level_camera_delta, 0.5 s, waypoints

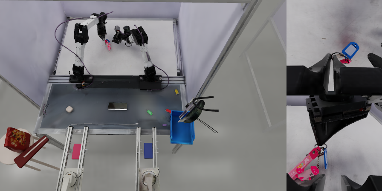R -291 1339 1285, -94 23 24, 22 -11 97, 29. L -382 1329 1276, -3 99 15, 99 1 11, 3. Camera 1406, 0 89 45, 100 0 0

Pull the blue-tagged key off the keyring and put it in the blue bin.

R454510509500495501499 L501494512506500500497
